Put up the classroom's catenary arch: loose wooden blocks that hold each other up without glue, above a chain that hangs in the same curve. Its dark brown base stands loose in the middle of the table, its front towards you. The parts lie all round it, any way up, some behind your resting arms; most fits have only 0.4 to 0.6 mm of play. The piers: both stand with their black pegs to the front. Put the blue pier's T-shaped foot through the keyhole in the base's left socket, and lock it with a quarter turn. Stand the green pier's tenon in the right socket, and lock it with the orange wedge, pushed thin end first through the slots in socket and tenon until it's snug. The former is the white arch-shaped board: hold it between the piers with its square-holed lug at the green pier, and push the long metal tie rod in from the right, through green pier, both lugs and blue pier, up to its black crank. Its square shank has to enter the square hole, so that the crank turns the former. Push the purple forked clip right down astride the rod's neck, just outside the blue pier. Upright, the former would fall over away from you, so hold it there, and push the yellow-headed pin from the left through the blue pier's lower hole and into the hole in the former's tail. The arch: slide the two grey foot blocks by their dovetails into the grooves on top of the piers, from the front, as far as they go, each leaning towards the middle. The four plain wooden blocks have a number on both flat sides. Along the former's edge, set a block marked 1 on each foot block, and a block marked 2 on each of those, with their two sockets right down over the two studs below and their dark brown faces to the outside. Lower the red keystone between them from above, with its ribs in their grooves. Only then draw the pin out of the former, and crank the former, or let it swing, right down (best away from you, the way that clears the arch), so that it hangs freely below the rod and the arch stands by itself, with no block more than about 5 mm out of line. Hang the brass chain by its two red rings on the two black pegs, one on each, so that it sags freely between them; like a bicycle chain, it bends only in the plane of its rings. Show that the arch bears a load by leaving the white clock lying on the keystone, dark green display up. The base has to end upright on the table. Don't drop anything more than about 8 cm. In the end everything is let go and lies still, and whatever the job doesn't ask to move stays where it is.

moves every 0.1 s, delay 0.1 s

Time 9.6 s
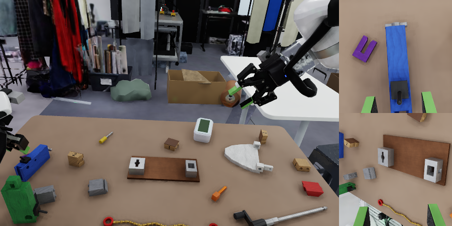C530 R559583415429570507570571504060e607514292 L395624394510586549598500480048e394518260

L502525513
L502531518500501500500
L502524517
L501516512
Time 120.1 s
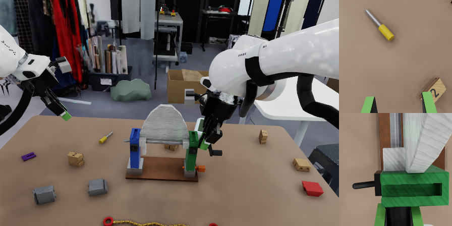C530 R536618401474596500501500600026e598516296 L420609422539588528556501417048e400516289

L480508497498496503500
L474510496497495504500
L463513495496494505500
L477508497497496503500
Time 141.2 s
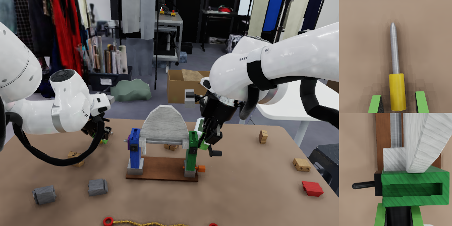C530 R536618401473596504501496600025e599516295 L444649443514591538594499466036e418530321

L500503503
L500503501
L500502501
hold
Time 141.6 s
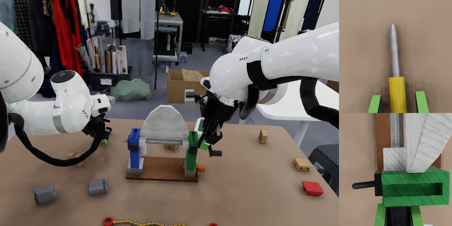C530 R536618401473596504501496600025e599516295 L444649443514591538594499466036e418531322

hold
hold
L500500501501500501464
L500500501501500501464
L500501500500500500466
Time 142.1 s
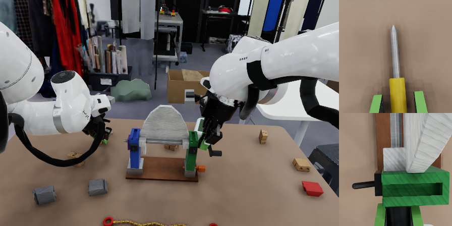C530 R536618401473596504501496600025e599516295 L444649444514591538594500466028e418531322

L499501500500500500477
L499500500500500500485
L501500500500500500486
L501500500500500500486
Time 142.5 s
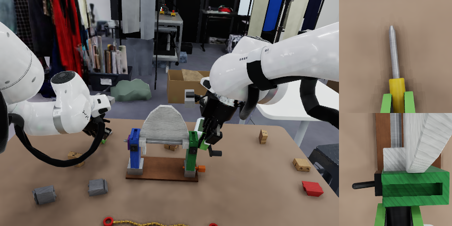C530 R536618401473596504501496600025e599516295 L444650444514591539594500466014e418530322

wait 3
L500488500
L500477500
L500463494498505501490
L500460488497509502490
L501469482496513502490
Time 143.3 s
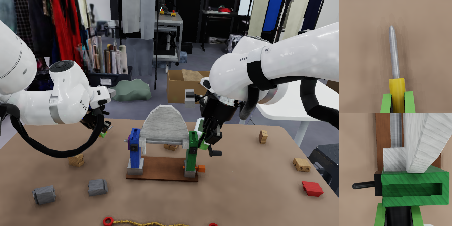C530 R536618401473596504501496600025e599516295 L444639443515592537592500462014e416527317

L502480479496517502490
L503490477496518501490
L503490478497518499490
L503491476497519498490
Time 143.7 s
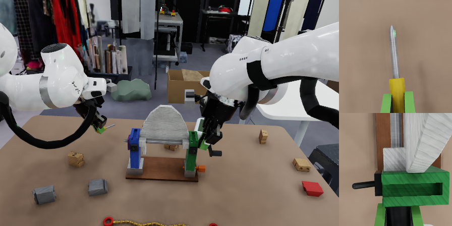C530 R536618401473596504501496600025e599516295 L445631434520594528580500440015e413523310

L503492477497519498490
L504493477499518498490
L505493478500518497490
L504494476500518496490
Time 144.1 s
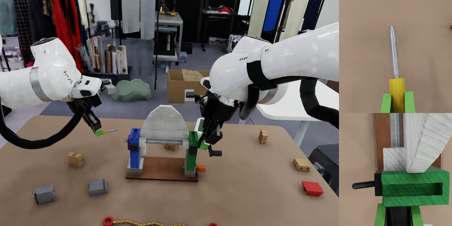C530 R536618401473596504501496600025e599516295 L447628425528594518561497421015e410521305

L503494477500519496490
L504494478501519495490
L505494478501518495490
L505495478502517494490
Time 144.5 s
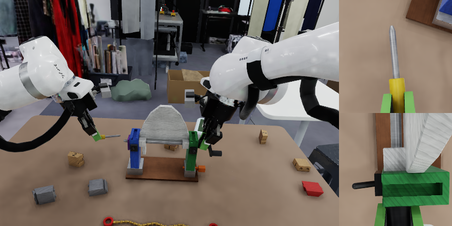C530 R536618401473596504501496600025e599516295 L448626416537592509536495407015e408519300

L505495477503517494490
L506496478504517494490
L506497481504515495490
L505497487502510495490
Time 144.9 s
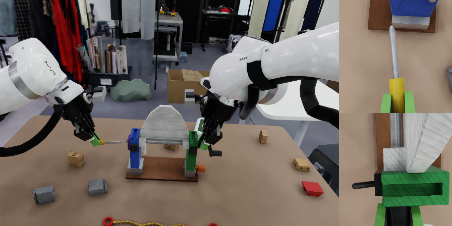C530 R536618401473596504501496600025e599516295 L451625407545589503511497401015e407518296

L506500492501506497490
L507502495501503498490
L509503496501502499490
L508503497502502499490
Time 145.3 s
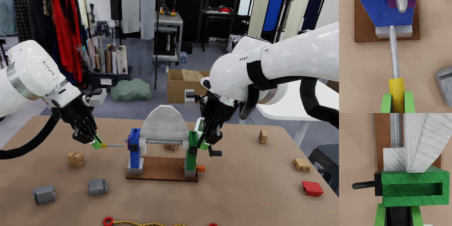C530 R536618401473596504501496600025e599516295 L453625404548588500503498400015e406518295

L507502498501502498490
L507502498501502498490
L506503497501503499490
L505501498
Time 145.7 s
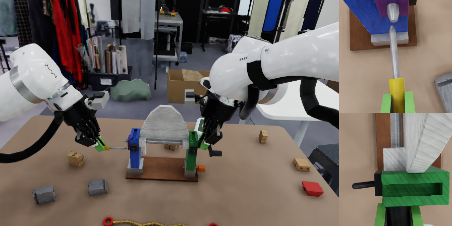C530 R536618401473596504501496600025e599516295 L456626402550587499500499400015e407518295

L503500500
hold
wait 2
L502500500
L503500500
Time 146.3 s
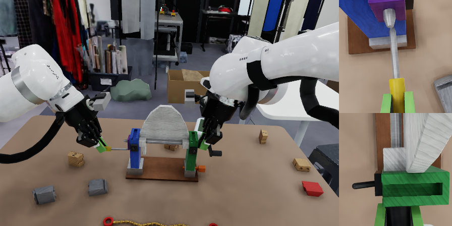C530 R536618401473596504501496600025e599516295 L457627402550587499499500400014e407518296

L505500500
L506500500
L506500500
L505500501
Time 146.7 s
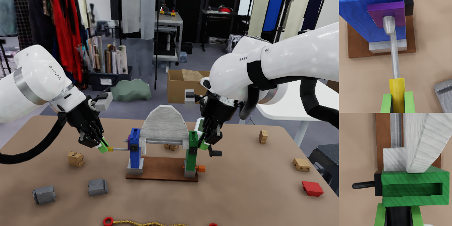C530 R536618401473596504501496600025e599516295 L459627402550587499499500400014e407518296

L505500501
L506500501
L505499500
L502499500
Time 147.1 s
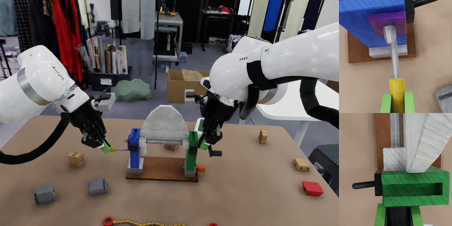C530 R536618401473596504501496600025e599516295 L461627402550587499499500400014e408518296

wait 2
L504499500
L509499500
L514499501
L516500501
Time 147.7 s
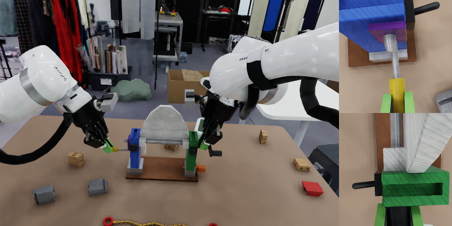C530 R536618401473596504501496600025e599516295 L463627402550587499499500400014e408518296

L513500501
L511500500
L508500500
L506500501
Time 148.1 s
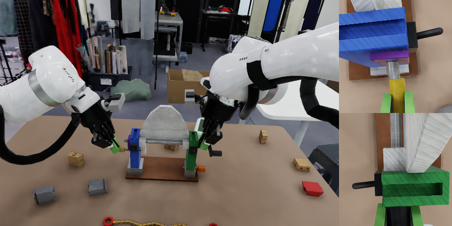C530 R536618401473596504501496600025e599516295 L468627402550587499499500400014e409518297

L506500501
L506500500
L507500500
L507500500
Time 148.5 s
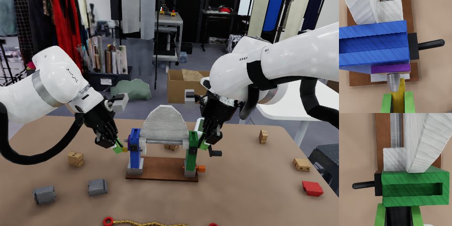C530 R536618401473596504501496600025e599516295 L470627402550587499499500400014e410518297

L507500500
L508500501
L505500500
L502500500
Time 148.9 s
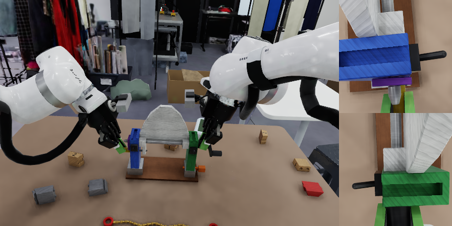C530 R536618401473596504501496600025e599516295 L472627402550587499499500400014e410518298

hold
hold
R500500500500500500514 L501500500500499499514
R500499500500500500511 L501500500500499499511
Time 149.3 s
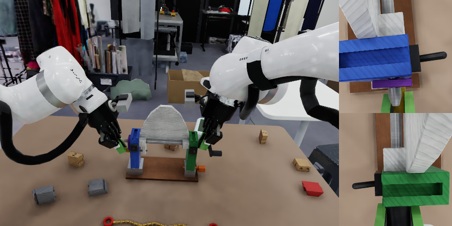C530 R536618401473596504501496600025e599515295 L473627402550587499499500400014e410518298

R500499500500500500511 L501500500500500500511
R501503498500500499505
R501508499
R500504501
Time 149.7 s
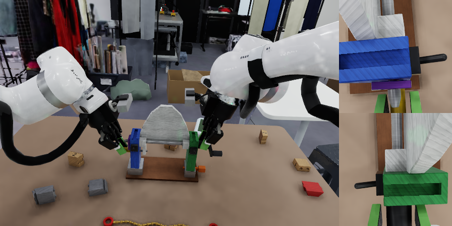C530 R536617401474596505501495600037e599515294 L473627402550586500499500400025e410518298

hold
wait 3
R504488499 L495493500
R507477499 L491486500
R508469497496505503500 L486482498500499500500
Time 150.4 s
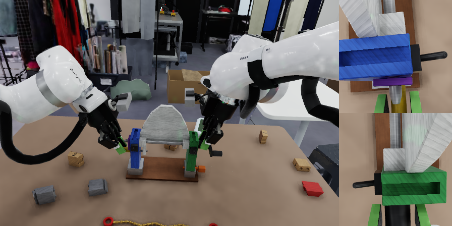C530 R537615401474596505501495600037e600515294 L472625402550587499499500400025e410518297

R506472497493510505500 L484485495500498501500
R502483499491513506528 L482491492500497503500
R499490498490514506528 L480492491500497504500
R497496498490514507525 L480501486499495505500
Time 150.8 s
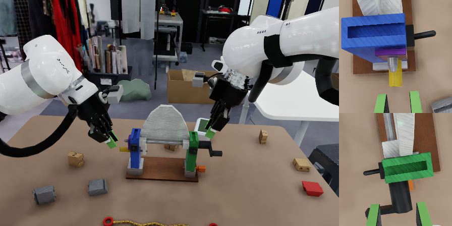C530 R539605400468595500517506598043e602514291 L465620401548588501502500400025e407517292

R497497500490515507517 L480510483499494506500
R497497499490515507508 L482518481500493507539
R496498499489514507500 L483516482500493506539
R496498499489514507500 L483507480500494506536
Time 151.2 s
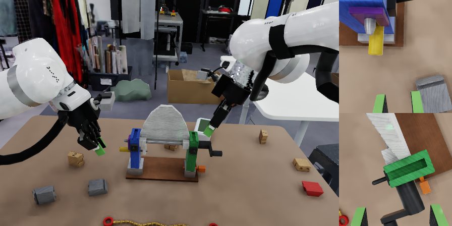C530 R538603399458591494537523590065e602515292 L457624394540592503512498401032e405516285

R496499500489514507500 L483498480500494506527
R496499500490514507500 L485493480500494506517
R496500499489513507500 L485495479499494506508
R497501499488513507500 L488500484499495504500
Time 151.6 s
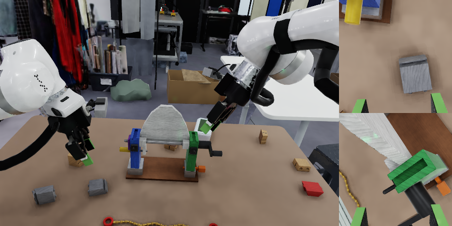C530 R537603399448585490551541576065e603515293 L450623387532595506520499402064e403515275

R496499499488514507500 L492503488500497503500
R497497500489514507500 L496507492500498502500
R497497498489513507500 L498508495501498502500
R497496498488513507500 L499507496501498502500
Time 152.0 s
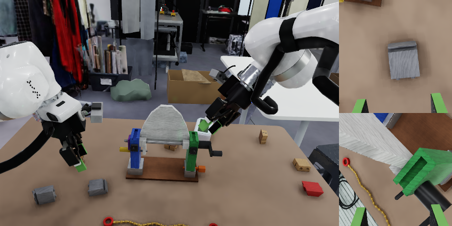C530 R536602398437577488560558555065e603515295 L447625382528596506525499403064e403516270

R497495498487513507500 L498506495
R497494498487512508500 L498505496
R497494498488512508500 L499504497500499501500
R497493498488512508500 L500503497
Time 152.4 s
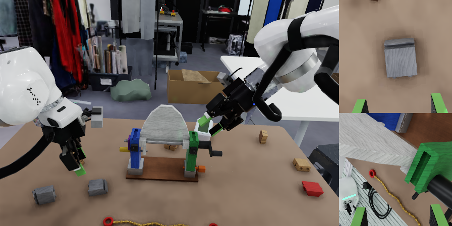C530 R535600397427568487562572531065e604515295 L446627381526596507527499404064e403516270

R497491497487512507500 L500502498
R498488496487512508500
R499488497487512508500
R498487496487511508500
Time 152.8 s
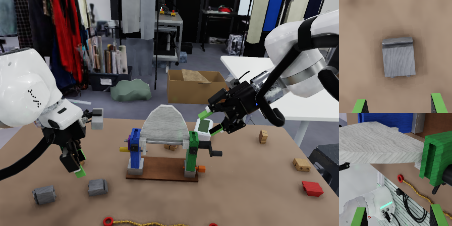C530 R534596396418557489557582505065e605515293 L446628380525597506527499404064e403516270

R498486496487510508500
R499483496487511509500
R500483496487511509500
R500481495486510509500
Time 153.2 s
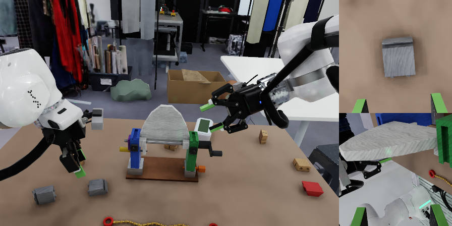C530 R533590394411544492545587479065e607514290 L446628380525597507527500404064e403516270

R499479495486510509500
R499477496487510510500
R499477495487510510500
R498477495486509510500
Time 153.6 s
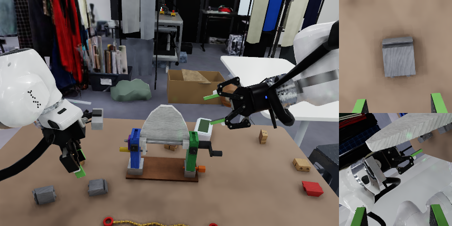C530 R533581393405531498528585456065e610513285 L446628380525597507527500404064e403516269

R498478495486508510500
R497479495487508510500
R497482496489507510500
R496487498492505507500
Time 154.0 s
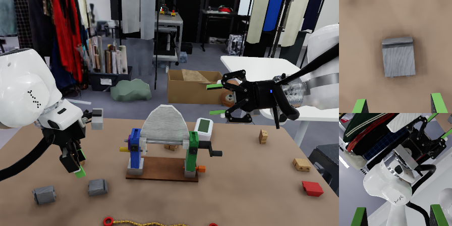C530 R532571390401516504510577437065e612513279 L446628380525597507527500404064e403516269

R493493500495503504500
R491497501498502502500
R490498501499502501500
R492499501498502501500
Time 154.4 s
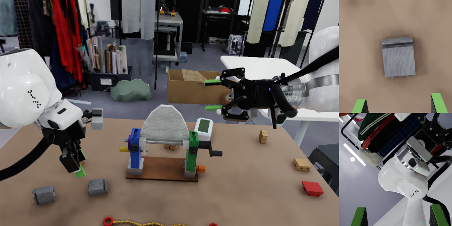C530 R529568390401511506504573432065e613513277 L446628380525596507527500404064e403516269

R493498501498502501500
R493498501499502502500
R493498501499502502500
R496499501
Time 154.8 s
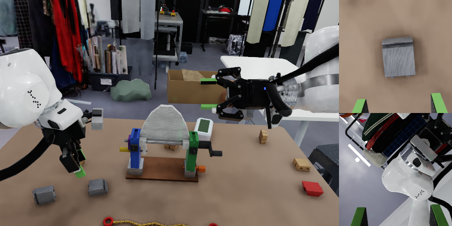C530 R526567390401509508501571430065e612513277 L446628380525596507527500404064e403516269

hold
hold
hold
hold
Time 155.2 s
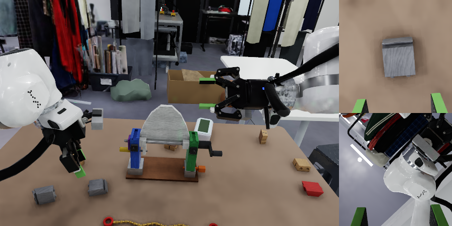C530 R525567390401509509500571430065e612513277 L446628380525596507527500404064e403516270

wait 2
L503514501
L507527502
L509534503
L509527504
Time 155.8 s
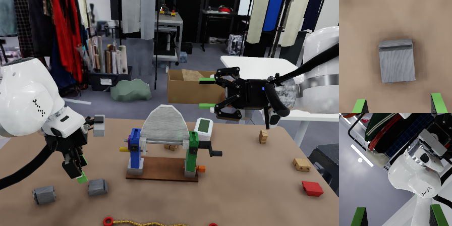C530 R525567390401509509500571430065e612513277 L448635380525597507527500404064e404515273

L506518503
L505515502
L504514502
L504511502
